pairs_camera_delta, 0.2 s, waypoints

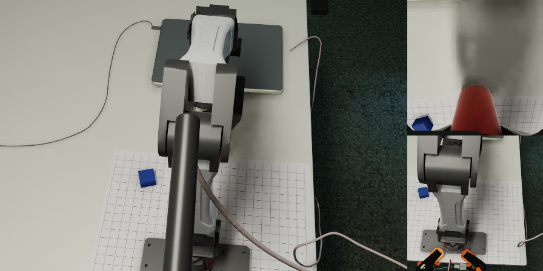R 13 -9 1008, 0 55 83, 99 10 -6, 63. Camera 926, 0 -55 -84

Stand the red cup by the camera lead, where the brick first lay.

position x=+0 y=-2 z=-9 rotation rx=-0.3 ry=+0.0 rz=+0.0 grip=-40
